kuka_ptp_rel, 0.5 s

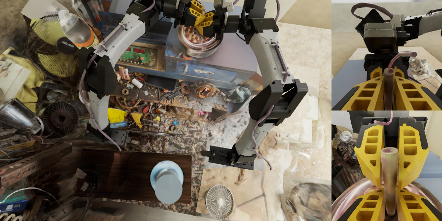R joints 13 122 114 -32 -73 -39, 454 -40 391, 0 98 -18, 100 1 1, 12. L joints -21 125 117 -3 71 9, 454 -39 433, -4 -100 -7, -100 4 0, 13. Camera -8 3 897, 22 5 -97, 17 -98 -1

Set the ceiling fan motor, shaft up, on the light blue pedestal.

R: PTP_REL {A1 0.03, A2 3.89, A3 15.09, A4 -13.43, A5 0.76, A6 -1.27}
R: GRIP(0.0)
L: PTP_REL {A1 0.00, A2 3.32, A3 13.81, A4 -11.02, A5 -0.42, A6 -0.01}
L: GRIP(0.0)
